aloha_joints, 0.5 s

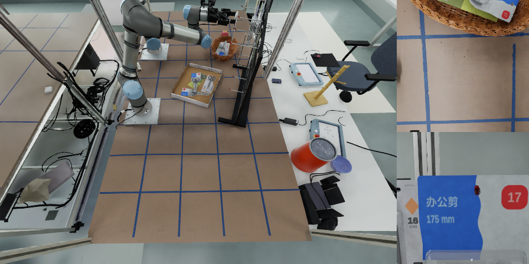R joints 121 -64 90 -207 -132 1, 664 -38 490, 98 -22 -1, -22 -98 -1, 82. L joints -74 -84 -94 -92 90 16, 469 371 354, 0 0 -100, 0 -100 0, 87. Camera 433 -1113 997, -1 48 -87, 100 -1 -1
[-1.286, -1.465, -1.648, -1.600, 1.571, 0.278, 1.00, 2.114, -1.109, 1.579, -3.618, -2.308, 0.018, 0.93]

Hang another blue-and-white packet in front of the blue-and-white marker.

[-1.286, -1.465, -1.648, -1.600, 1.571, 0.278, 1.00, 2.081, -1.077, 1.544, -3.618, -2.276, 0.018, 0.47]
